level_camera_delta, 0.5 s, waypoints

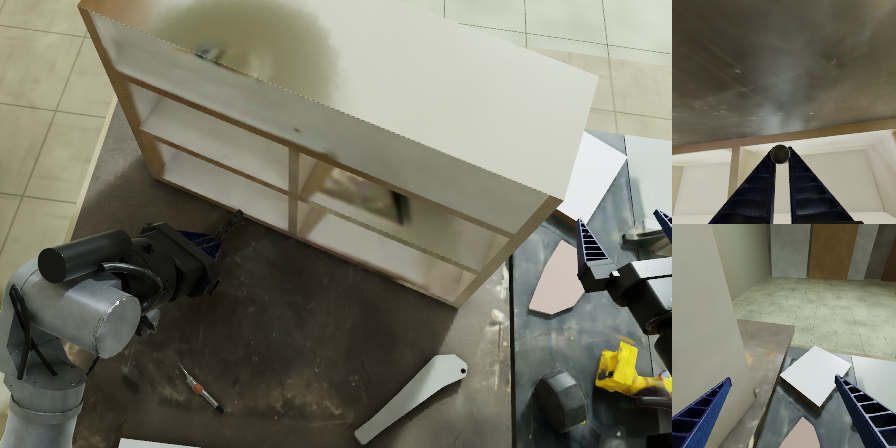R 403 612 298, -15 25 96, 99 0 15, 103. L -120 785 323, 35 77 54, -81 -4 58, 14. Camera 829, 7 91 42, 100 -8 0

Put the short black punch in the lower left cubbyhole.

L526505559498495496486
